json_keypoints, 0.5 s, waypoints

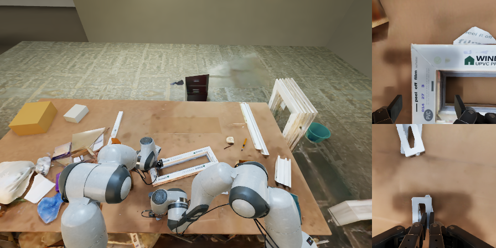R 246 173 19, 4 8 -100, 14 -99 -8, 8. L 526 236 55, -1 0 -100, 31 -95 0, 80. Camera -49 50 1151, 69 -4 -73, -3 -100 2
{"right": {"points": [241.4, 162.8, 138.1, 243.7, 186.7, 19.7, 247.6, 159.0, 17.5]}, "left": {"points": [527.2, 236.7, 174.6, 542.0, 188.8, 54.7, 510.9, 283.4, 54.4]}}

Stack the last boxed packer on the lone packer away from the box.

{"right": {"points": [241.2, 164.2, 137.9, 243.3, 195.6, 20.1, 249.4, 153.1, 16.8]}, "left": {"points": [527.0, 237.1, 174.5, 542.1, 189.1, 54.6, 510.8, 284.1, 54.3]}}
